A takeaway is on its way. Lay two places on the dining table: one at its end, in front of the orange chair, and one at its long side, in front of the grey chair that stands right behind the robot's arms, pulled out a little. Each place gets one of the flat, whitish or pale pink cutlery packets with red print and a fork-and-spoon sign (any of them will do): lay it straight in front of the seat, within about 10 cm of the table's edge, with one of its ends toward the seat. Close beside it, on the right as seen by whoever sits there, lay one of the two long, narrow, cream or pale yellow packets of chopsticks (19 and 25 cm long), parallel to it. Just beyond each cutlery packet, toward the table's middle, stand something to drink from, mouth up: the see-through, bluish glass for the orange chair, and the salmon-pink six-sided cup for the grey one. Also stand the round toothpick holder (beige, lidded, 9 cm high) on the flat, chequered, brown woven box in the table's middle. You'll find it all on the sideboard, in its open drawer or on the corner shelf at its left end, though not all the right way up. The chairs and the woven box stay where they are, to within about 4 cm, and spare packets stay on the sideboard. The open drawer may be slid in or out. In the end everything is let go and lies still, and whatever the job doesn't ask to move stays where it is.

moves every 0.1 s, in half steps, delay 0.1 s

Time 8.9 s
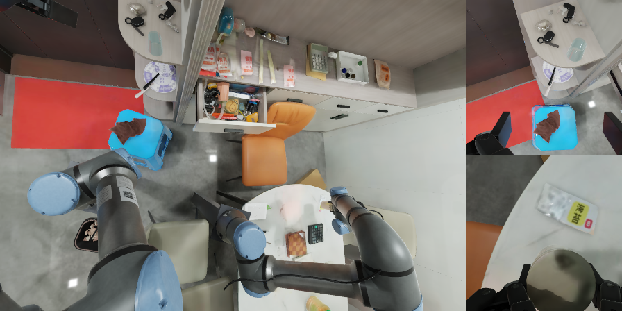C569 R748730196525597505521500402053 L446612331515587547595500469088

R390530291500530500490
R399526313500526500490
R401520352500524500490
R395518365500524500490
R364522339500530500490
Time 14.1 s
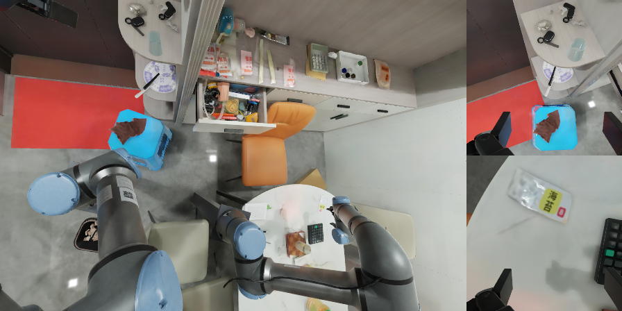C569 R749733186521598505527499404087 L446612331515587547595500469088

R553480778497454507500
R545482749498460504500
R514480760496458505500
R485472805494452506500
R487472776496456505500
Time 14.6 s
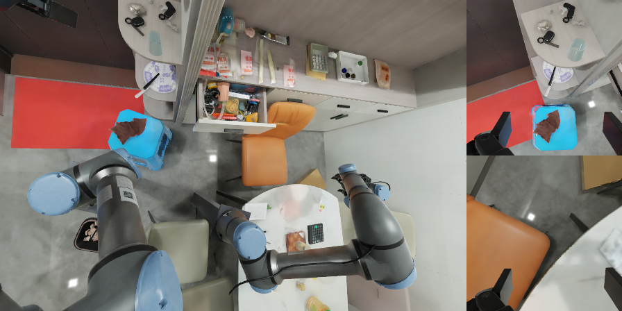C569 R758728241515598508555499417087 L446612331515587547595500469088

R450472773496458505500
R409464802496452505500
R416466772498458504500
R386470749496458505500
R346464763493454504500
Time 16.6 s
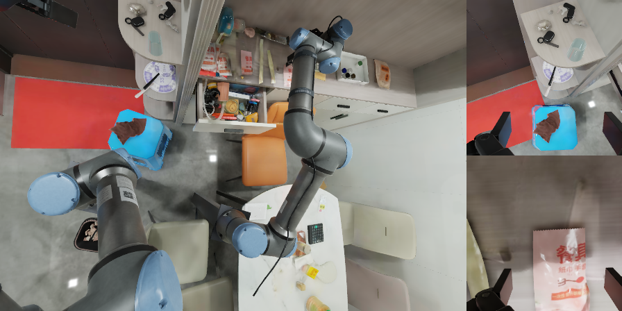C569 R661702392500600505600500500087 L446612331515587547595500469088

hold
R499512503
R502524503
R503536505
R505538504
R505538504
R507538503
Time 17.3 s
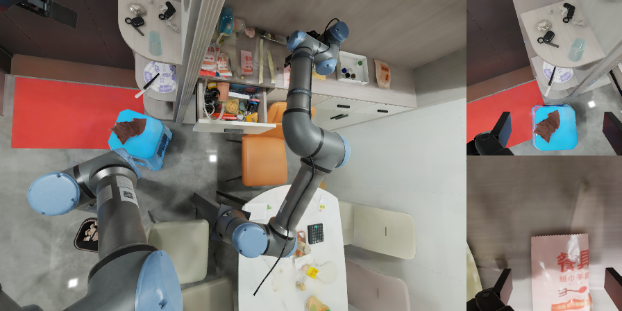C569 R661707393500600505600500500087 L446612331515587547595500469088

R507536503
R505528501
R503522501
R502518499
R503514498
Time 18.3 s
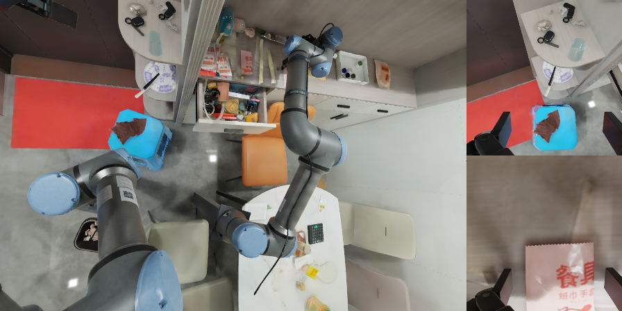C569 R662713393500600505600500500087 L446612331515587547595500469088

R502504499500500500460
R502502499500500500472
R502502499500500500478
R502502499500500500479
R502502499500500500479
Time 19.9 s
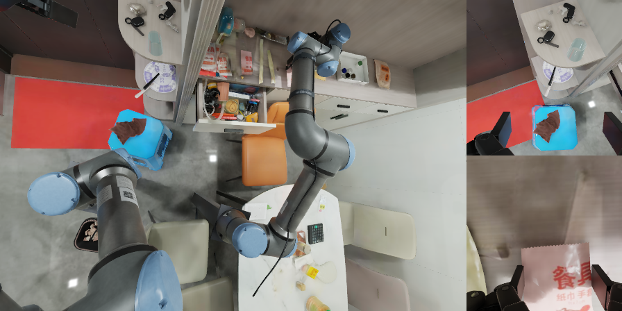C569 R661704390500600505600500499066 L446612331515587547595500469088

R497494499
R498496501
R500496500
R498496501
hold
hold
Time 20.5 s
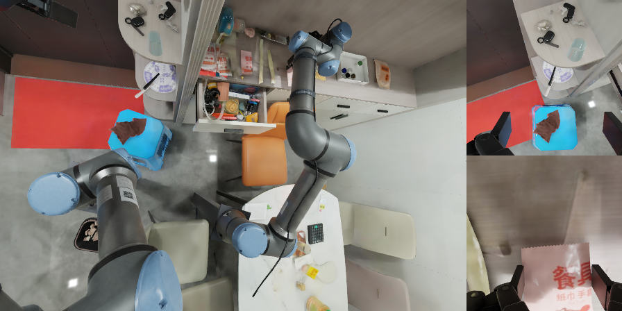C569 R660702389500600505600500499065 L446612331515587547595500469088

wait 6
R510498489
R533494457
R558492411
R575490373
R573490358
R559494366
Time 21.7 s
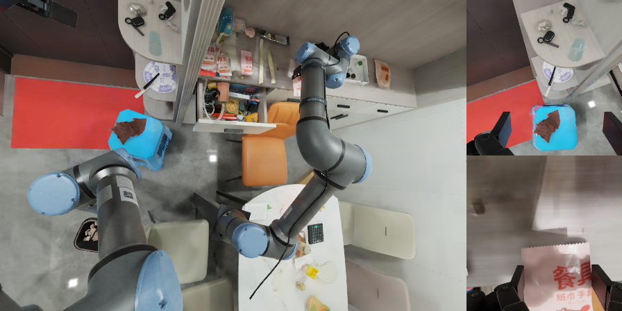C569 R670701373500600505600500500065 L446612331515587547595500469088

R537498403
R516500453
R504500488
hold
hold
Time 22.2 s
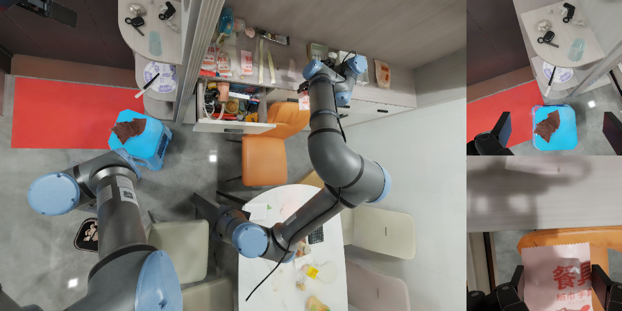C569 R676700358500600505600500500065 L446612331515587547595500469088

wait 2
R514508489
R546534456
R589570404
R625604347498498501490
R644626294
R643638246
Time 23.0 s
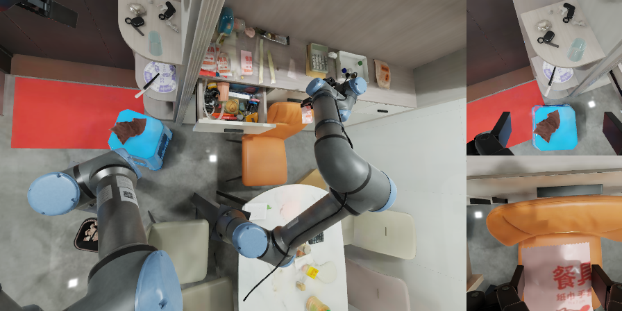C569 R693714338500600505600500500065 L446612331515587547595500469088

R588594321
R572592302
R559600261
R548590285
R523578286500498500490
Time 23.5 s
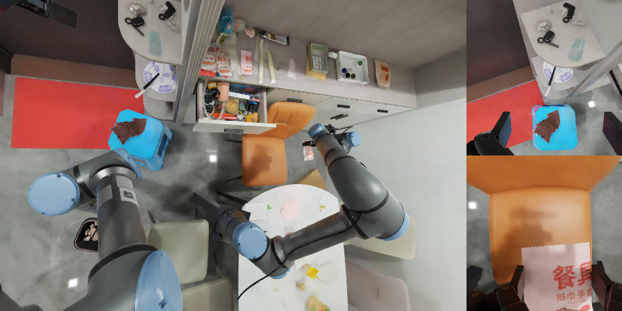C569 R714739286499600505600501500065 L446612331515587547595500469088

R500576267
R495568290
R475552314
R460546317
R438554273
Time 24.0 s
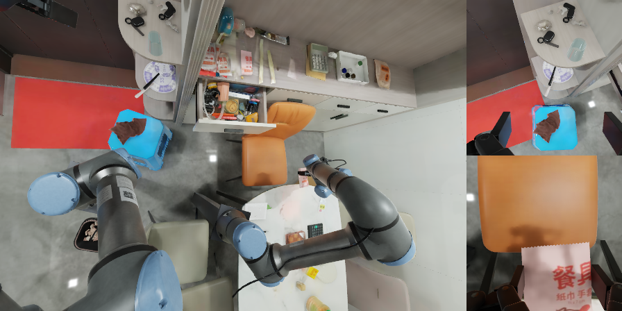C569 R714751248500600505600500501065 L446612331515587547595500469088

R442534339502498499490
R460518403
R481508458
R497502490
hold
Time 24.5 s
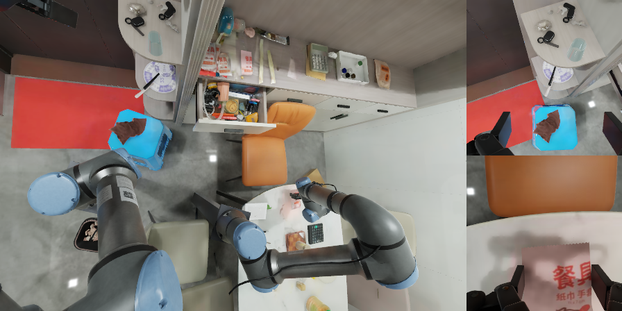C569 R703759213500600505600500502065 L446612331515587547595500469088

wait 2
R499512498
R499524498
R498534497
R500536496
R500536496
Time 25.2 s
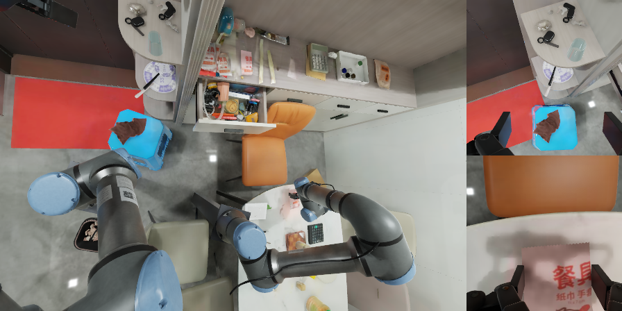C569 R703763213500600506600500502065 L446612331515587547595500469088

R500536496
R500528496
R501520497
R499512498
R499510498
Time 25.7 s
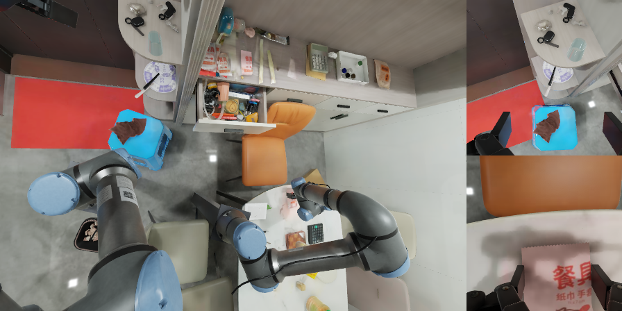C569 R703769212500600505600500502065 L446612331515587547595500469088

R499510498
R499508498
R499504498
R499502498498500501522
R499502498498500501522
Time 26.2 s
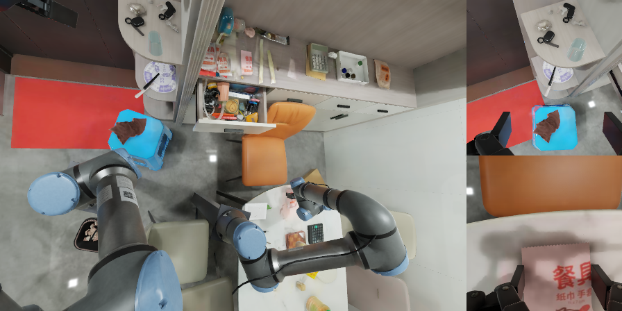C569 R703770212500600505600500502065 L446612331515587547595500469088

R499502498500500500522
R498500501500500500515
R498488501
R497478499
R501466502
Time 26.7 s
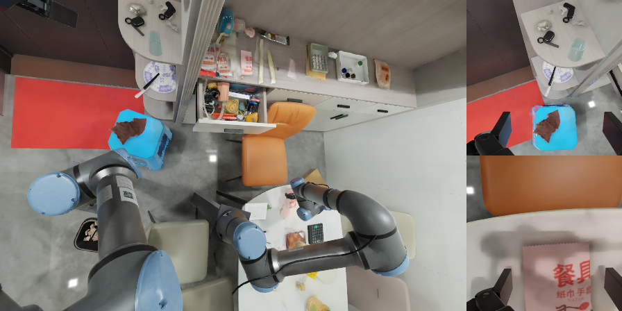C569 R703770212500600505600500502087 L446612331515587547595500469088

R501466502
R501466502
R498466501
R498466501
R500466500
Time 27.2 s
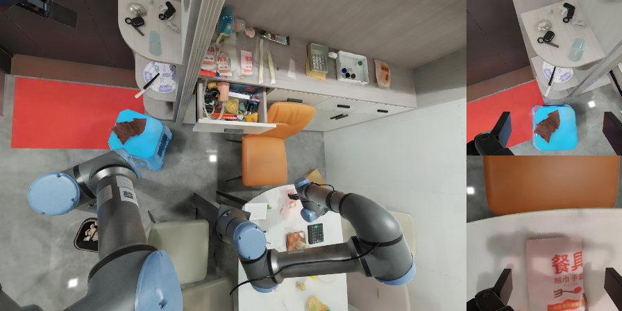C569 R703762212500600505600500502087 L446612331515587547595500469088

R501476502
R500488500
hold
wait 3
R508496521
R525484576
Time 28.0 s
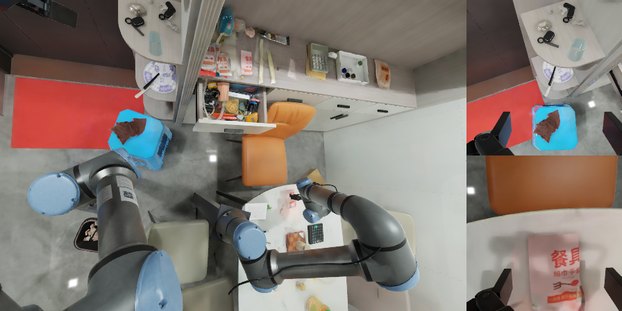C569 R703758212500600505600500502087 L446612331515587547595500469088

R543464661500496500500
R548440747
R528414817500494500500
R508438722
R475420749499494498500
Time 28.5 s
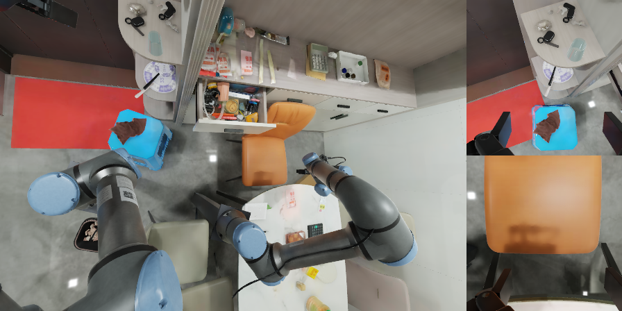C569 R711749251499600505600501504087 L446612331515587547595500469088

R432394791
R436402763
R398394746500496500500
R353378752500494500500
R368388727
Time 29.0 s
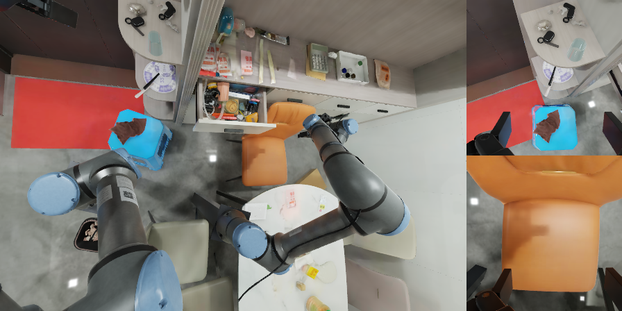C569 R696726313500600504600500508087 L446612331515587547595500469088

R356396680500496500500
R347396657
R365408640
R397434588502498499500
R431458553
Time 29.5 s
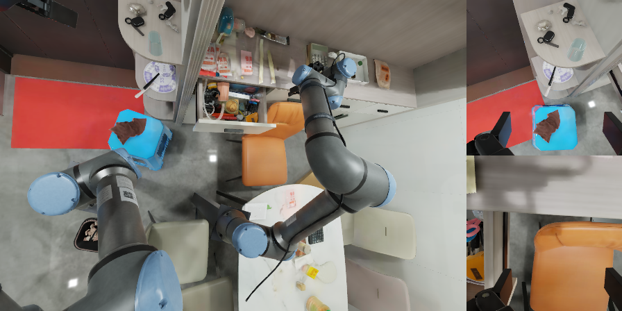C569 R664703353500600504599500511087 L446612331515587547595500469088

R441462545
R486490511
hold
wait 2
R491500517
R470500555
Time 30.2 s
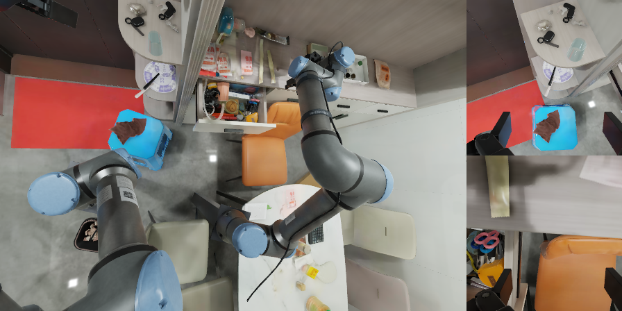C569 R656698360500600505599500511087 L446612331515587547595500469088

R441506603500498500500
R413512634
R400516637498496501500
R406516615
R431514575
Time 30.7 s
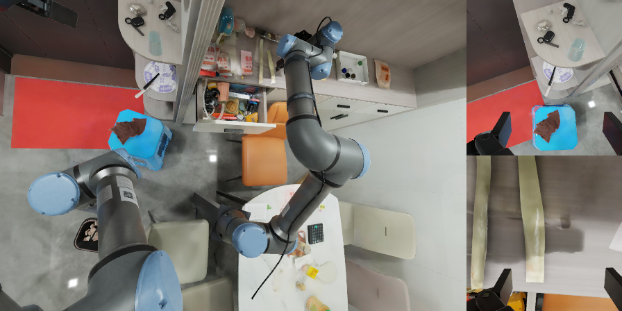C569 R642698381500600505599499513087 L446612331515587547595500469088

R466510532
R490506506
R500506500
R500506500
R500506500
R501506497
R501506497
R499504498
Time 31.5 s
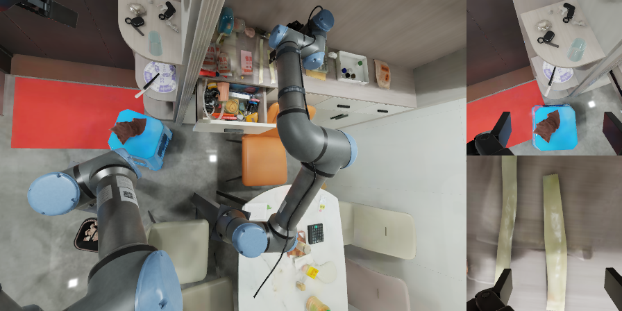C569 R634700391500600505599500513087 L446612331515587547595500469088

hold
hold
R500512504500500500474
R502524508500498500474
R503534512501498502475
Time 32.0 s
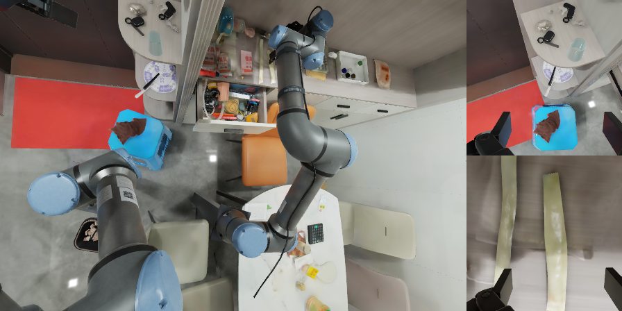C569 R634700391500600504599500513087 L446612331515587547595500469088

R502534511501498502489
R502524508
R502524503
R503528501
R502536499
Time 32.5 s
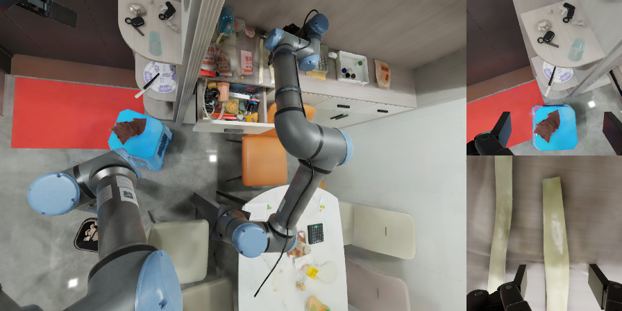C569 R634707393499600505599500514061 L446612331515587547595500469088

R502530499
R502522499
R502516499
R502512499
R502508499
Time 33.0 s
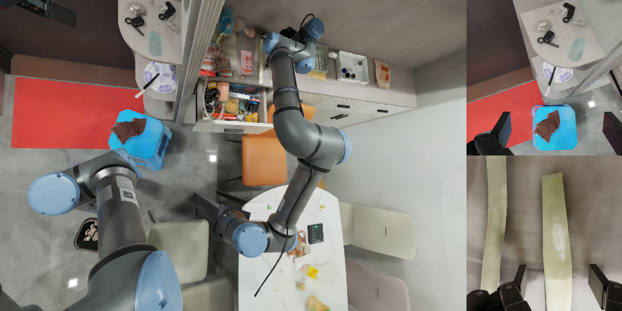C569 R634712393499600505599500514061 L446612331515587547595500469088

R502504499
hold
R502504499500500500460
R502502499500500500460
R502502499500500500460
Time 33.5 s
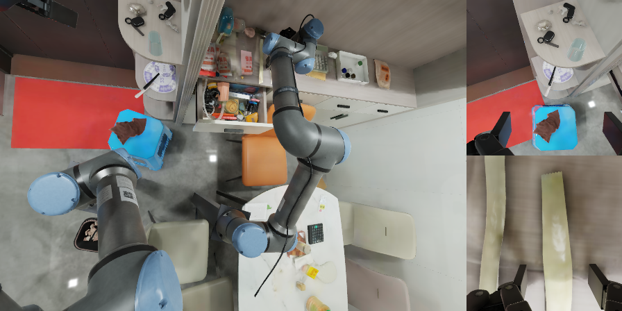C569 R634712393499600505599500514053 L446612331515587547595500469088

R502502499499500498460
R502502499499500498473
R501502497500500500478
R497502499500500500478
R497502499500500500478
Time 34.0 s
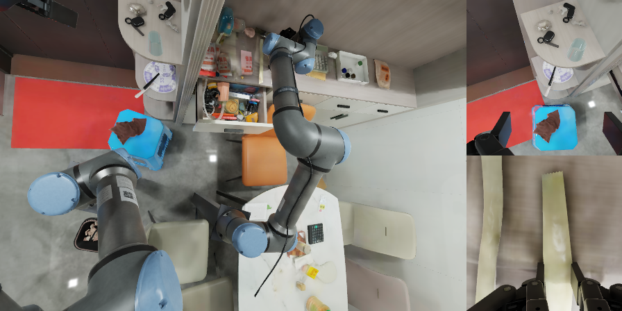C569 R634712393499600505599500514027 L446612331515587547595500469088

R497490495
R495480491
R494470487
R496464489
R496462489
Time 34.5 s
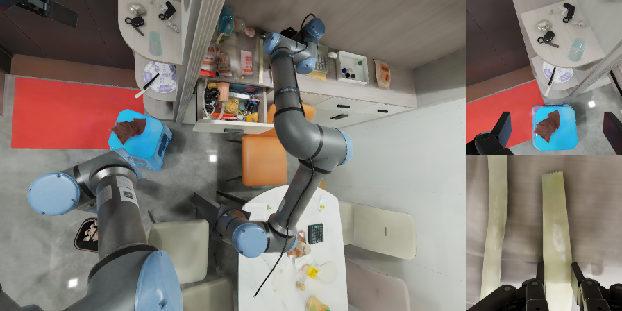C569 R634709391499600505599500514026 L446612331515587547595500469088

R495462491
R495464491
R494464490
R495472491
R497482495
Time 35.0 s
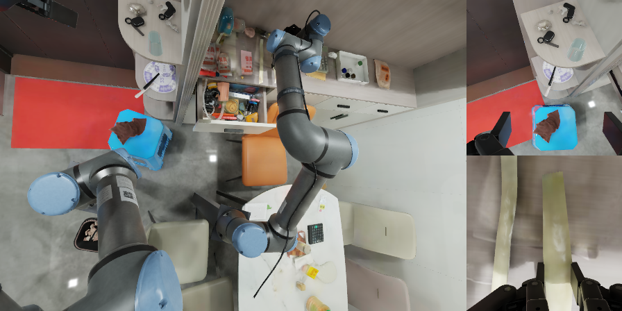C569 R633702389499600505599500514026 L446612331515587547595500469088

R499494498
R498496501
R498496501
R498494501
hold
R498496501
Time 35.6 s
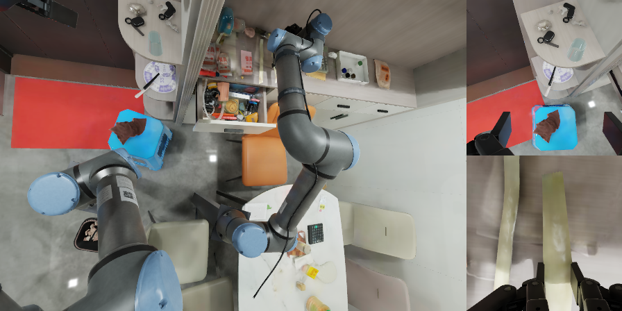C569 R633701389499600505599500514026 L446612331515587547595500469088

R498496501
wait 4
R516492484
R556478438
R600464379500502500490
R622458335
R607464333500504500490
R573476377
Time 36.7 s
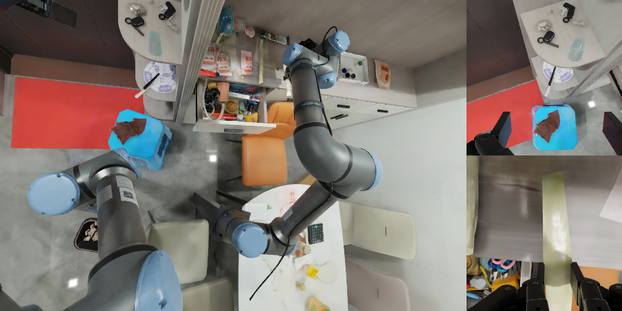C569 R649695367500600505599500513026 L446612331515587547595500469088

R536490439
R511498484
hold
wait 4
R513510490
R548536459
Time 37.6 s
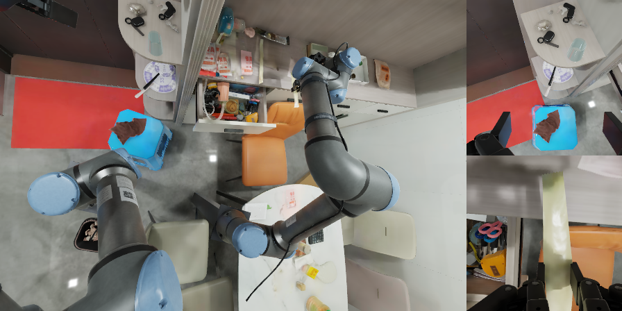C569 R656693355500600505599500512026 L446612331515587547595500469088

R599574412500502500490
R643610358
R669636305498504501490
R611596358
R606604324498504501490
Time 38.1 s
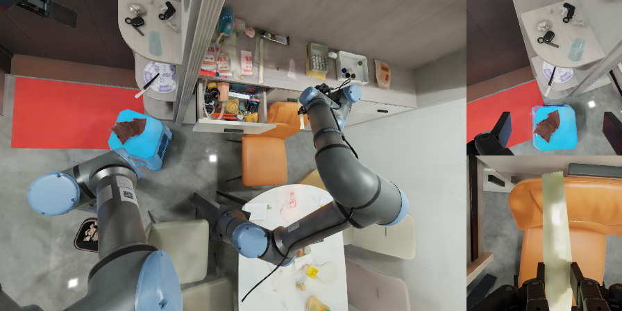C569 R682712328500600505599500511026 L446612331515587547595500469088

R605620271500504500490
R592608293
R565600279500504500490
R544604240500504500490
R534592262
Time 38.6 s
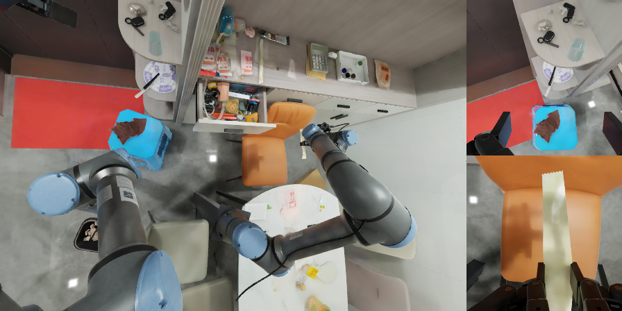C569 R701735283500600505600500508026 L446612331515587547595500469088

R502576275498504501490
R474572259500504500490
R472564283
R454546315501504502490
R439538324
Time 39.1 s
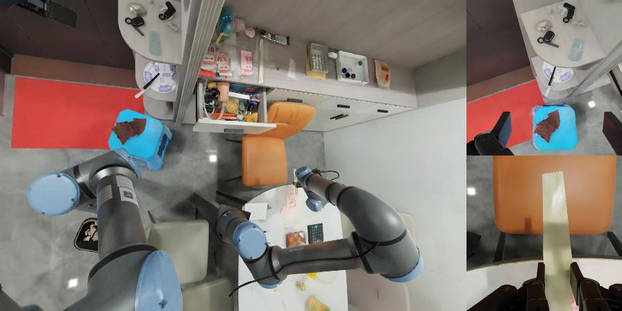C569 R700752230500600505600500505026 L446612331515587547595500469088

R410544285501504502490
R423526348
R447514408500504500490
R477506462
R495504491
